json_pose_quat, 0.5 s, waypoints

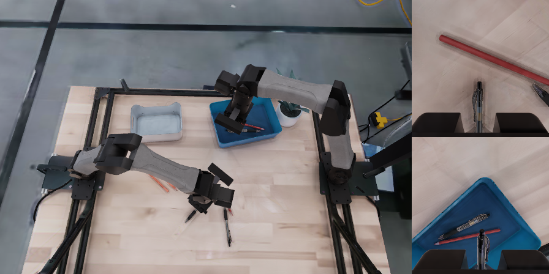R 215 -95 132, -1 7 -100, 46 88 6, 8. L -118 52 13, 11 -7 -99, -64 -77 -1, 8. Camera -309 47 1031, 42 -2 -91, 1 -100 3
{"right": {"position": [0.215, -0.095, 0.132], "rotation": [0.014, -0.238, -0.971, -0.033], "gripper": 0.008}, "left": {"position": [-0.118, 0.052, 0.013], "rotation": [0.016, 0.938, -0.339, 0.064], "gripper": 0.008}}

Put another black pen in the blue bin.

{"right": {"position": [0.219, -0.102, 0.048], "rotation": [0.039, -0.272, -0.961, -0.001], "gripper": 0.000}, "left": {"position": [-0.117, 0.059, 0.006], "rotation": [0.004, 0.938, -0.340, 0.064], "gripper": 0.000}}
